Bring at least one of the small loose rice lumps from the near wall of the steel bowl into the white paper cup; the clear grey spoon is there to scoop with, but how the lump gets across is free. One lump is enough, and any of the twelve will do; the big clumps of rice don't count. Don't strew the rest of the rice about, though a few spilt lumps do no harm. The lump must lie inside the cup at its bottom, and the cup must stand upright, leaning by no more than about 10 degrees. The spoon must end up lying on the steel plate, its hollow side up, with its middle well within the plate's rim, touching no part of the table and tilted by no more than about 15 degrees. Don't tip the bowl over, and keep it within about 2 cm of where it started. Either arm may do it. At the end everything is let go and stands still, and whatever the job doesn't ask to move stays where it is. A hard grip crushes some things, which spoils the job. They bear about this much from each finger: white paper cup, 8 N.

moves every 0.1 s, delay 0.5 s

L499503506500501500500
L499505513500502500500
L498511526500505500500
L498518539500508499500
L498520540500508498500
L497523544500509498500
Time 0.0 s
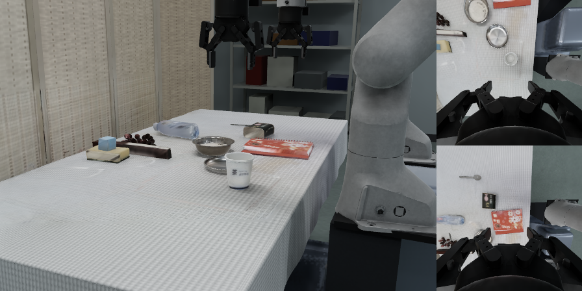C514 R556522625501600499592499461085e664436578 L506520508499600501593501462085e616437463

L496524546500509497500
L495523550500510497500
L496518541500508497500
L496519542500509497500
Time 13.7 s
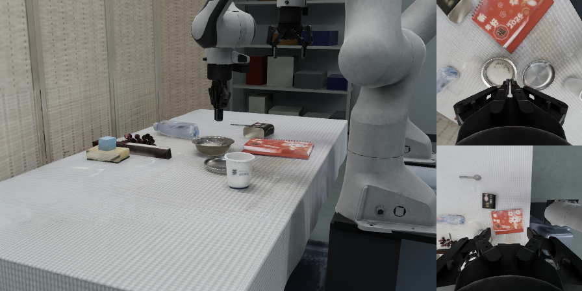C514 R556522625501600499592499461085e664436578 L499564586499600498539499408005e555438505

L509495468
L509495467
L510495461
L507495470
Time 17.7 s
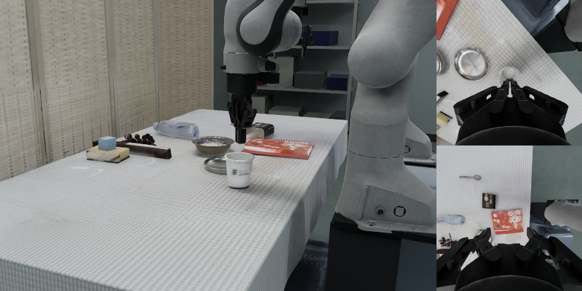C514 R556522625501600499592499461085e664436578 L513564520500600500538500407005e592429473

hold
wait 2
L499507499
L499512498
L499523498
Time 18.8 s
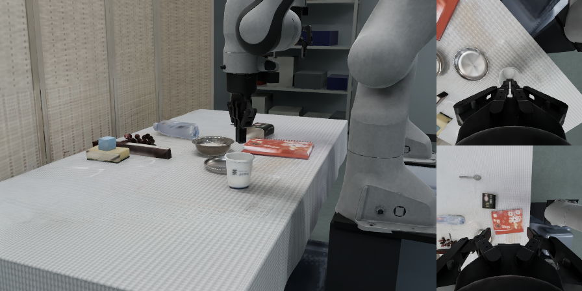C514 R556522625501600499592499461085e664436578 L514564520500600499538499407005e590428474

L500518498
L500515498
L500514498
L500512498
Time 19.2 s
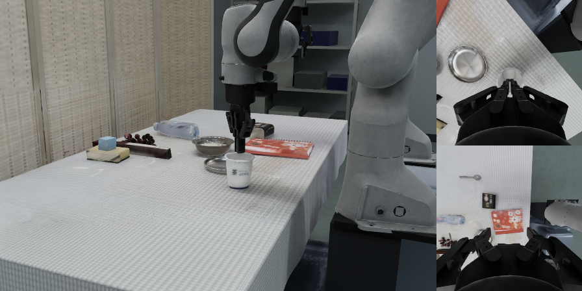C514 R556522625501600499592499461085e664436578 L513572520501600499538499408005e583428478

L500513498
L500513498
L500511498
L500509498
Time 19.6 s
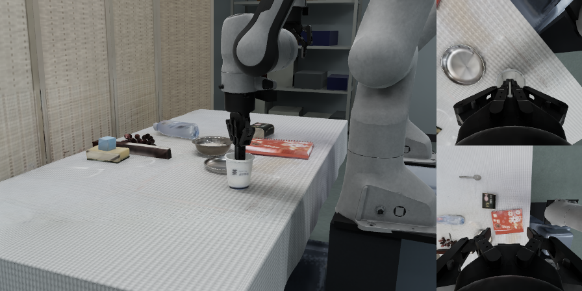C514 R556522625501600499592499461085e664436578 L513576520502600499538499408005e579428480

L500507498
L500505498
L499504498
L499504498
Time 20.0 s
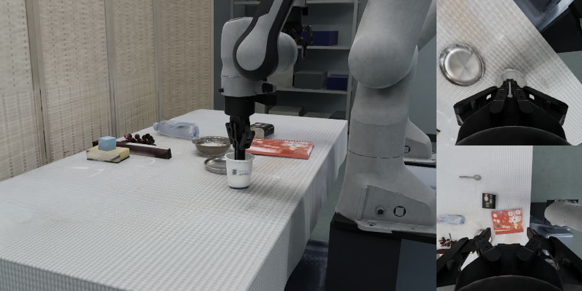C514 R556522625501600499592499461085e664436578 L513578520502600500538499408005e576428482

L500504497
L502504497
L502503497
L501501498
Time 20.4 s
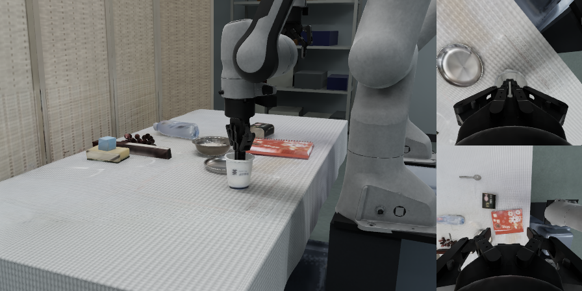C514 R556522625501600499592499461085e664436578 L513578520502600500538499408005e575428482

hold
hold
hold
hold
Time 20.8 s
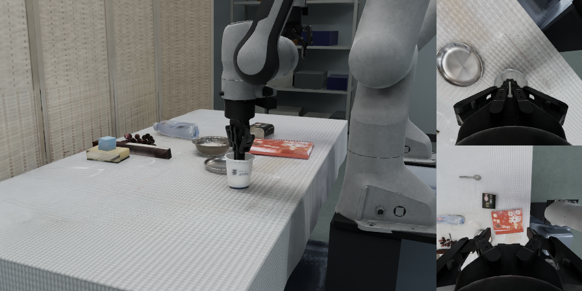C514 R556522625501600499592499461085e664436578 L513580520500600500538500407005e574428483

hold
hold
hold
hold
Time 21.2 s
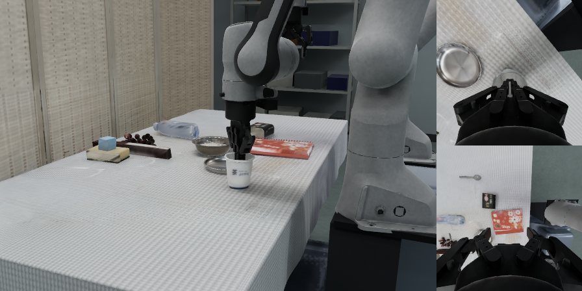C514 R556522625501600499592499461085e664436578 L513580520500600500537499407005e574429483

hold
L500499501500500500514
L500499501500500500508
L500499501500500500508
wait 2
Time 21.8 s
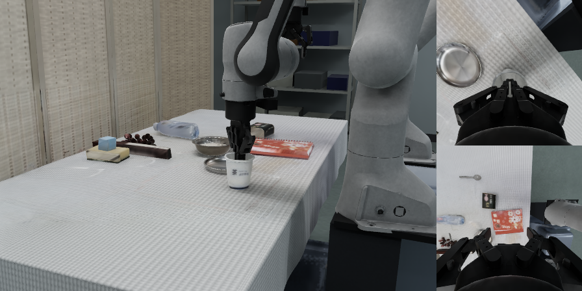C514 R556522625501600499592499461085e664436578 L513580520500600499538499407005e574429483

hold
hold
hold
hold
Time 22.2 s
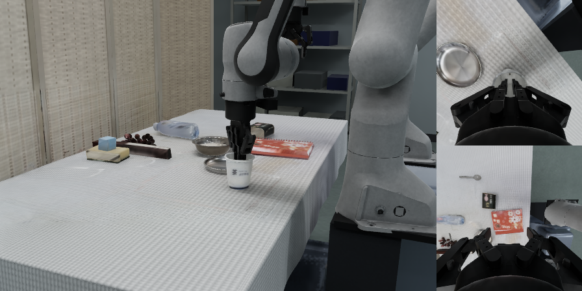C514 R556522625501600499592499461085e664436578 L513580520500600499538499407013e574429483

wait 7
R498503505500497500460 L500495500
R495507511500495500460 L501491500
R490514523500489500460 L501482500
R485522534500484500461 L501474500
R486522534500485499476 L501476500
R484525536500484498488 L501467499
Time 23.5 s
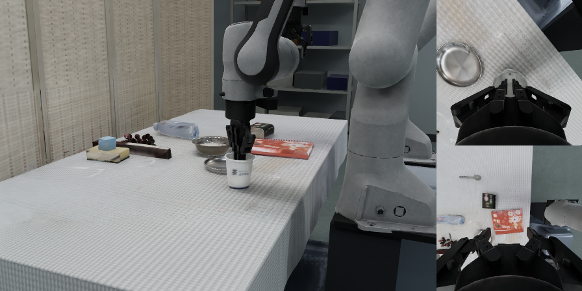C514 R556522625501600499592499461082e663436578 L513579520500600500538500407013e575428482

R482523536501483498500 L501461497
R481521536501482498500 L501458497
R481520535501482498500 L495458488501500500540
R481520535501481498500 L490461478502500500540
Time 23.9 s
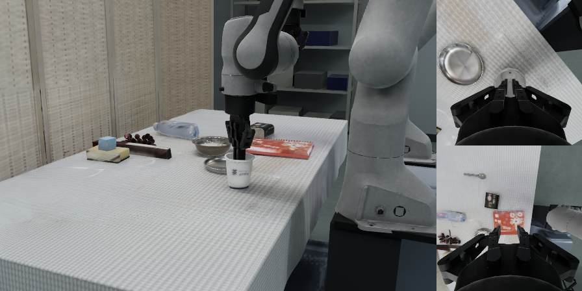C514 R554525630499600499596501472028e660435581 L512574520500600499538499407013e580428479

R480520534501481499500 L485465469502501500540
R481520534502481499500 L481470461501502499540
R481520533502481499500 L478475458501502499540
R482520533502481498500 L477477457501502499531
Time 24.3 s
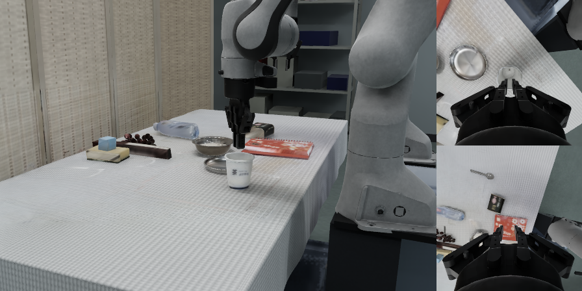C514 R551531639499600498599500487028e652431586 L512563519500600498538498408015e591429474

R485515525501486498500 L483485469501502499518
R485516527502485498500 L484486469501502499506
R483517529502483499500 L483485468501503499500
R483517530502482499500 L483484466501503499500
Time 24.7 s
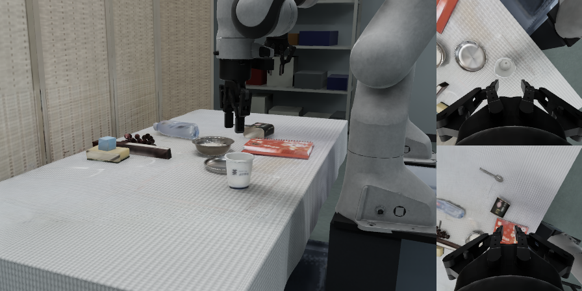C514 R547536647499600498600501505028e643429591 L507553511499600499539499408067e600430468

R482522536501479499500 L481483464501503499500
R479525540501476499500 L481482464501503499500
R476528544501474499500 L485486471501503499500
R474530545500474499500 L489490477501503499500
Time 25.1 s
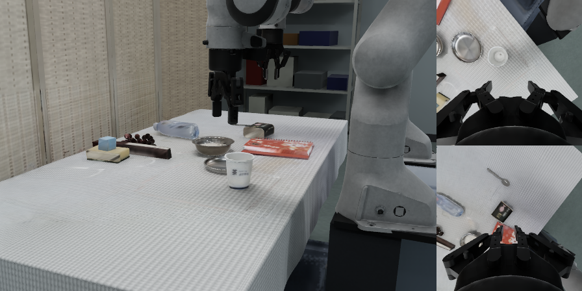C514 R544540653500600498598501518028e636428595 L503549502499600499540500408085e603431467

R478524533500481499500 L495495486501503498500
R477524534500481500500 L498499492501503498500
R476524535500480500500 L500501495501503498500
R480519528499484501500 L500502495501503499500
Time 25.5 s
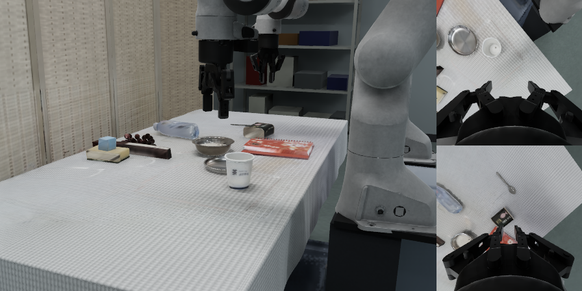C514 R541545661500600500592500539028e628428599 L497543493498600499540500408085e603431467

R480522533500483500500 L500502495501503499500
R479524537500481500500 L500502495501503499500
R482521533500483501500 L500502496
R482524537500483500500 L500502497
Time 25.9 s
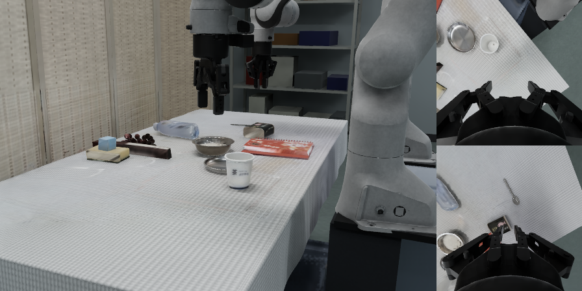C514 R536552672501600500580499560028e615431605 L495541489498600499540500408085e604431467

R482524537500484500500
R481523535500485501500
R483519528500489501500
R484518524500491501500
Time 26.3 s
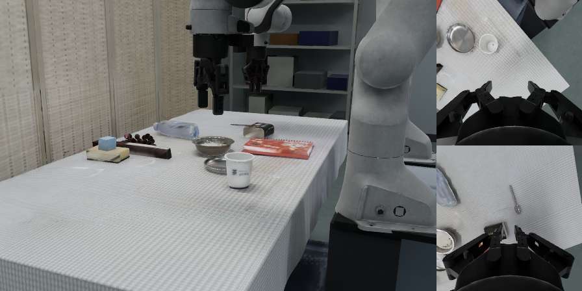C514 R531556680501600500568500574028e606434609 L495541488499600500538500408085e604431466

R485515520499492501500
R486514519499492502500
R487512517499493502500
R489511516499494501500
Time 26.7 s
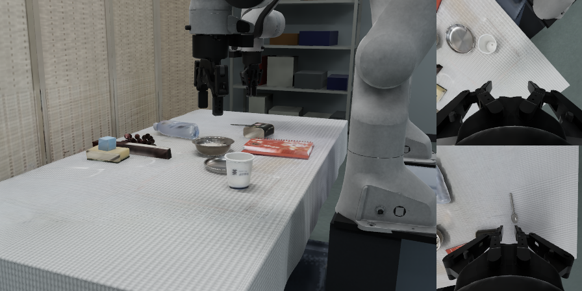C514 R528561688501600500556499583028e598438613 L495541488499600500537500407085e604431466

R490510514499495501500
R490510512499496501500
R490510512499496501500
R491510511499496501500
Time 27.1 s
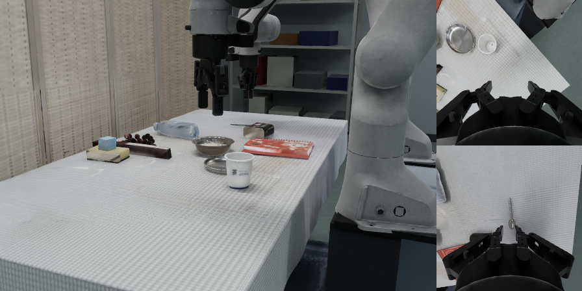C514 R526564692501600500549499587028e594441616 L495541488499600500537500407085e604431466

R492509509499497501500
R493507507
R494506505
R494505504
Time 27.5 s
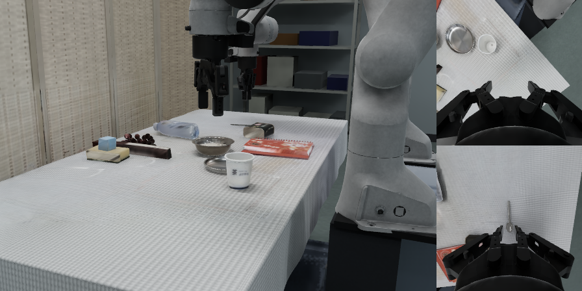C514 R525566695501600501546499589028e592442618 L495542488499600500537500407085e603431467

R494505504
R494505504
R495505504
R497504503
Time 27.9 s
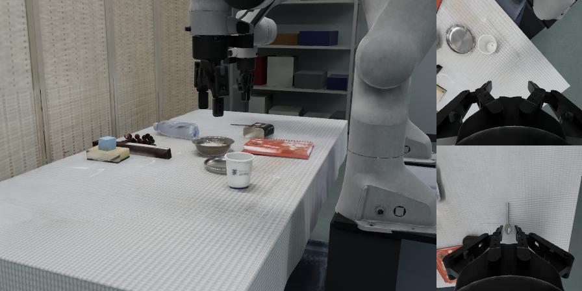C514 R524567696502600501544498590028e591443619 L496542488500600500538500407085e603431467

R498502502
hold
hold
R501498499
